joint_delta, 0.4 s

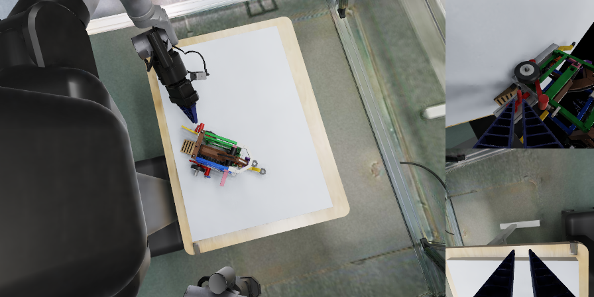R joints -13 -70 49 -138 -26 82 77, 201 -291 153, 18 -21 -96, -97 12 -21, 23. L joints -35 69 -103 -84 28 -33 -31, 179 219 69, 21 -71 -68, 56 -48 67, 13. Camera 211 -50 995, 4 16 -99, 97 -24 0

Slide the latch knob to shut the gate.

R500500500500500500500499 L507469512512514521502505
